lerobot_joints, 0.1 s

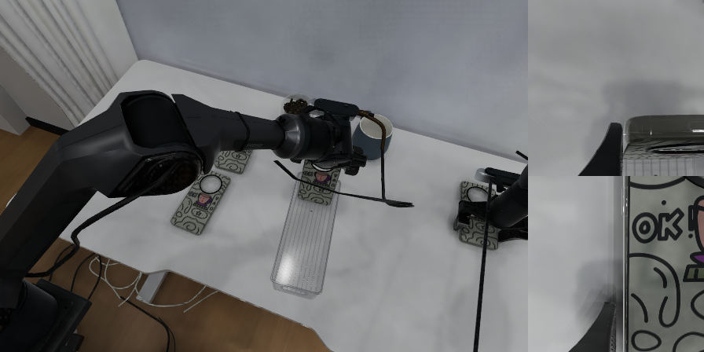R joints -10 156 -113 1 48 -12, 476 -386 13, 1 1 -100, 3 -100 -1, 86. L joints -42 142 -107 37 43 -73, 452 -18 146, 50 4 -86, 8 -100 0, 80. Camera 19 -41 713, 51 19 -84, 34 -94 0
{"right_j1.pos": -10.3, "right_j2.pos": 156.5, "right_j3.pos": -112.9, "right_j4.pos": 1.3, "right_j5.pos": 48.1, "right_j6.pos": -12.4, "right_grip.pos": 87, "left_j1.pos": -42.0, "left_j2.pos": 142.5, "left_j3.pos": -107.5, "left_j4.pos": 37.2, "left_j5.pos": 43.1, "left_j6.pos": -73.0, "left_grip.pos": 81}

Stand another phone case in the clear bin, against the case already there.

{"right_j1.pos": -10.2, "right_j2.pos": 156.4, "right_j3.pos": -112.6, "right_j4.pos": 1.3, "right_j5.pos": 47.0, "right_j6.pos": -12.4, "right_grip.pos": 71, "left_j1.pos": -42.3, "left_j2.pos": 142.4, "left_j3.pos": -106.9, "left_j4.pos": 37.2, "left_j5.pos": 43.1, "left_j6.pos": -73.9, "left_grip.pos": 71}
